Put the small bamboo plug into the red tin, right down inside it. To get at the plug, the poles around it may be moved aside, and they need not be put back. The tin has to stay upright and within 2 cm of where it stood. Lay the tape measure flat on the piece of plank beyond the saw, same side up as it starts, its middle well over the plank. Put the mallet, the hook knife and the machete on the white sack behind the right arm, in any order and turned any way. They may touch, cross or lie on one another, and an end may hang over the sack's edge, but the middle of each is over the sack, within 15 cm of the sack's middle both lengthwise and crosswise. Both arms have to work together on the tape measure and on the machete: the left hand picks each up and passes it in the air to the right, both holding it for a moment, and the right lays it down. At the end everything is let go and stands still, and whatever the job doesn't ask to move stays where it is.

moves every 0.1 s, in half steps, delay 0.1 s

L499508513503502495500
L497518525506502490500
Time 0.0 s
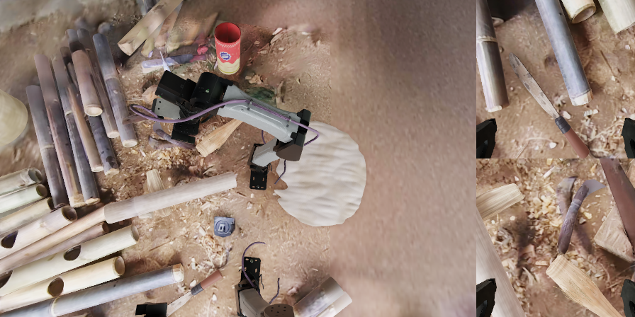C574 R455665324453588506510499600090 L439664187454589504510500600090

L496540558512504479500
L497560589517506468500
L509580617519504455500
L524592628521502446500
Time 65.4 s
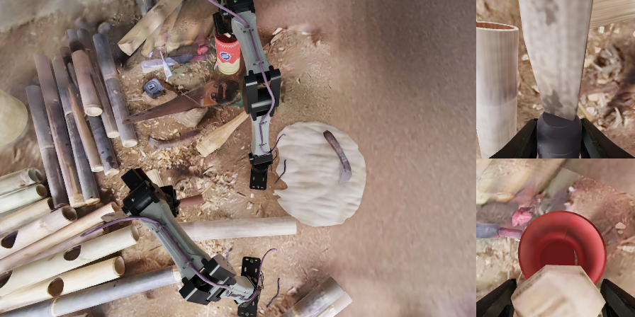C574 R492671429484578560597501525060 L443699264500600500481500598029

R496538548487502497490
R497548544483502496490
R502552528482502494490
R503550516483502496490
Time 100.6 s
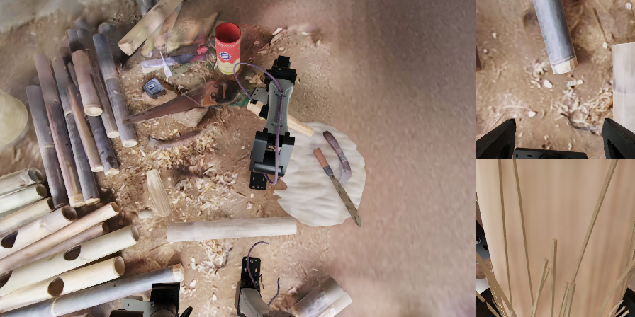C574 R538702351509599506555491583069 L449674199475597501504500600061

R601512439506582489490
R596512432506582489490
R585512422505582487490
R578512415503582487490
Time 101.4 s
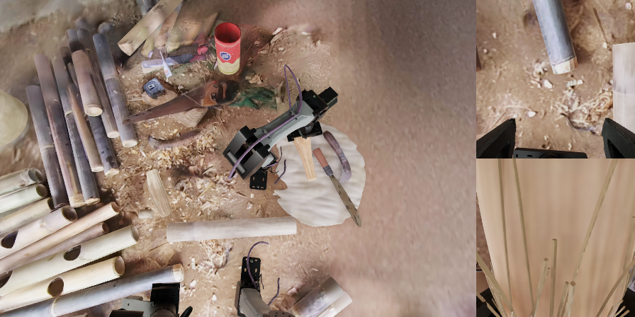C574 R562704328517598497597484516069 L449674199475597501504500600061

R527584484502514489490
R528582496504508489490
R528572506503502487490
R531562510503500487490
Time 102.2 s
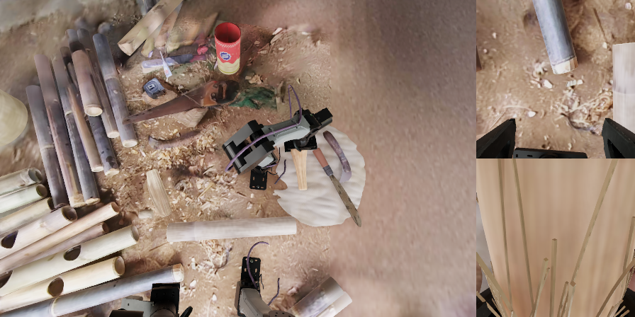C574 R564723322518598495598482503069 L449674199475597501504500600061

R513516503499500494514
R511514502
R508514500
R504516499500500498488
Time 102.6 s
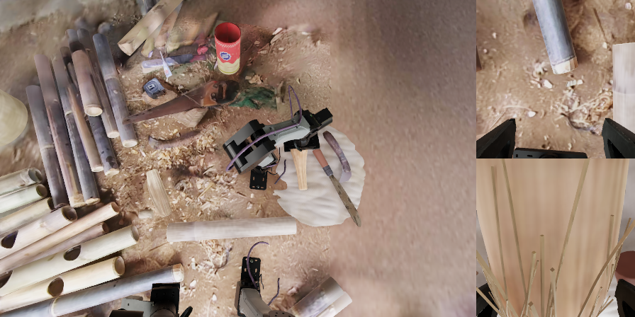C574 R566724323521598496598479503081 L449674199475597501504500600061

R502516500498500500487
R502516500498500500493
R506516499
R506516501
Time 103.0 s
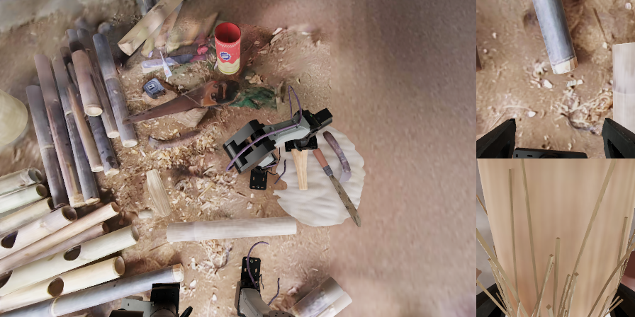C574 R565724322519598495598481503070 L449674199475597501504500600061

R506516501
R504508501499500496519
R502500502499500496519
R496478501500500498510
R490456502
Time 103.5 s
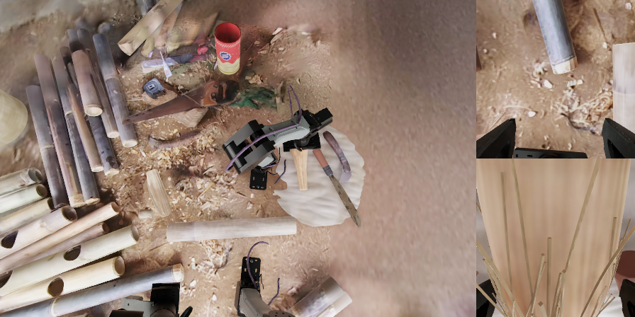C574 R566723323521598496598479503088 L449674199475597501504500600061

R483430506
R472418510497502505500
R464416530501508512500
R459418546504514518500
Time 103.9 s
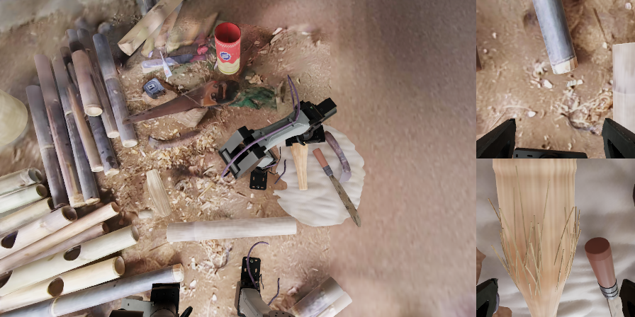C574 R566709326525597499597475503088 L449674199475597501504500600061

R460436562508518525500
R462450572510522528500
R466476561508522527500
R470490550507520523500
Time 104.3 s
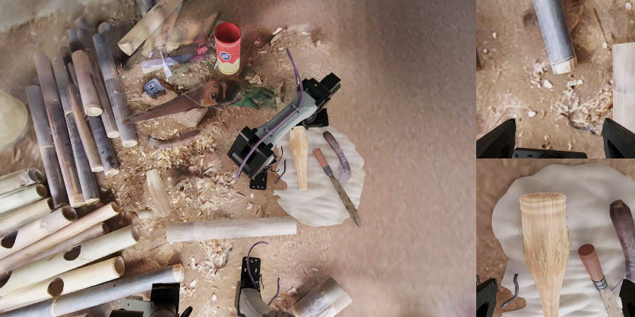C574 R563694337520598504598480498088 L449674199475597501504500600061

R477506526503516516500
R485512514501510512500
R490516508500506508500
R494516510499504506500
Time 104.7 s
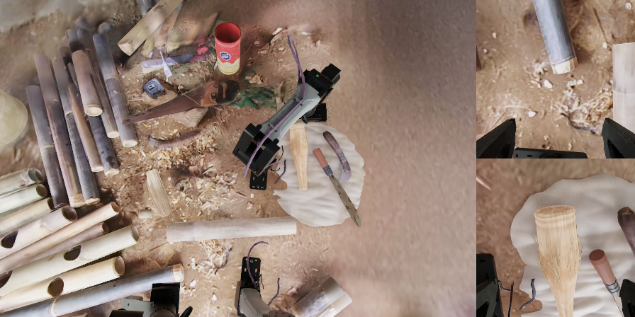C574 R561692340515599505599486492088 L449674199475597501504500600061

R496514511499502506500
R496514511
R498514511
R498516511
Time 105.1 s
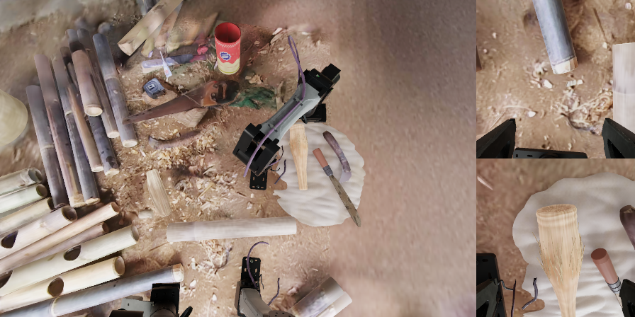C574 R561692340514599505599487491088 L449674199475597501504500600061

R498516511
R498516511
R498516511
R498516511
R498514511
R500512508
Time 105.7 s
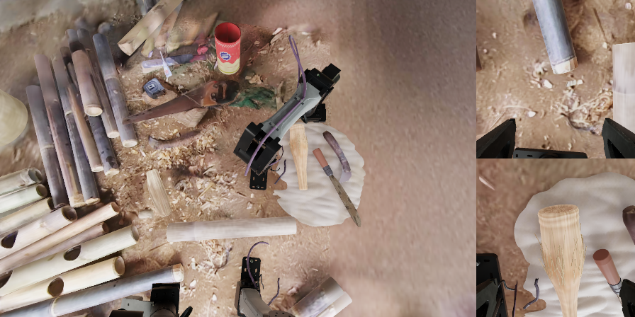C574 R560692340512599504599488491088 L449674199475597501504500600061

R499508504
R500508502
R498508502
R500508502
R500508502
R500508500
R500508500
R500508500
R500508500
R500508500
R498508500
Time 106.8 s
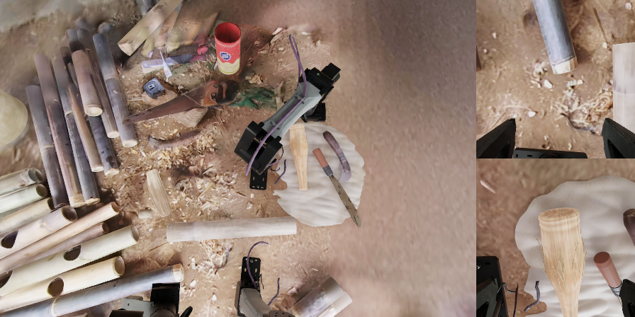C574 R560693341512599505599488490088 L449674199475597501504500600061

R498506500
hold
hold
hold
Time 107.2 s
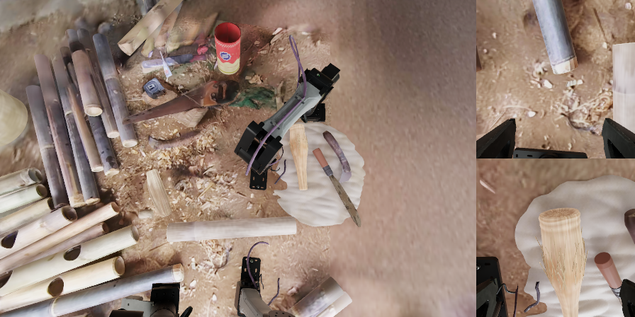C574 R560693341512599505599489490088 L449674199475597501504500600061

hold
hold
hold
hold
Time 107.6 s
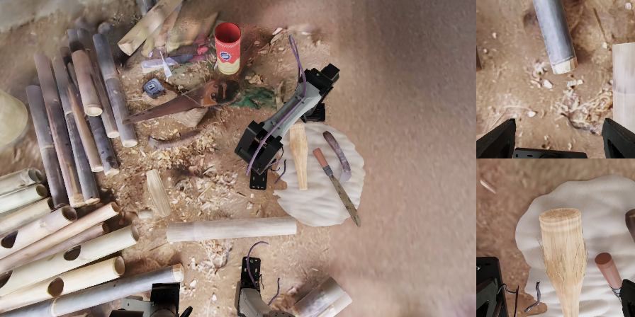C574 R560693341512599505599489490088 L449674199475597501504500600061

hold
hold
hold
hold
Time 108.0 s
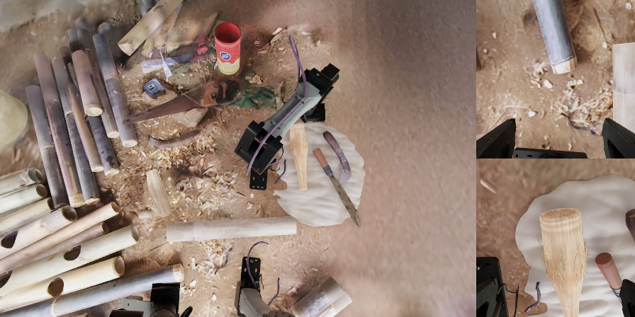C574 R560694341512599505599489490088 L449674199475597501504500600061

hold
hold
hold
hold
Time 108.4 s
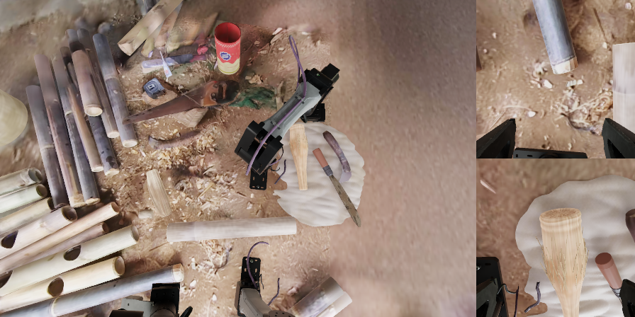C574 R560694341512599505599489490088 L449674199475597501504500600061

done
